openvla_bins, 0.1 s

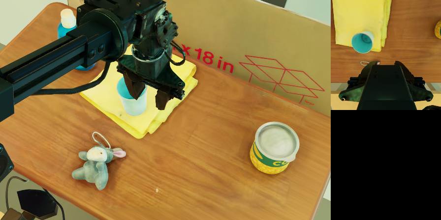R -21 -22 568, 1 52 85, 88 40 -26, 31. Camera 600, 0 -53 -85

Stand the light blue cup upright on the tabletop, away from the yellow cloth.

119 121 137 130 126 122 153
